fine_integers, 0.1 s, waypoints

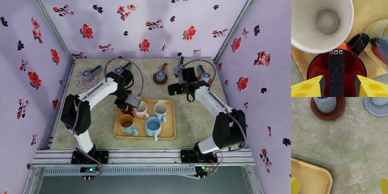R 371 -209 150, 54 14 -83, 25 -97 -1, 93. L 272 100 120, -8 -18 -98, -93 36 1, 36. Camera -168 2 960, 51 -1 -86, -1 -100 1
37067,-20893,15046,-29096,-3612,-8873,9273,27180,10046,12034,16783,-24475,1624,3592

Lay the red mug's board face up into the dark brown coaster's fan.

37075,-20891,15065,-29083,-3644,-8792,9300,27623,9702,11078,16836,-24599,1914,3572
